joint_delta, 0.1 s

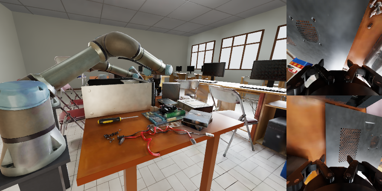R joints 100 -32 51 -124 -79 29, 850 31 29, 21 25 -95, 25 92 30, 83. L joints 91 -20 40 -143 -114 3, 982 336 27, 50 -40 -77, 25 92 -31, 88. Camera 82 -757 271, 59 77 -24, 79 -61 0

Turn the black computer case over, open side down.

R502502493509499502505 L499501500498501498500
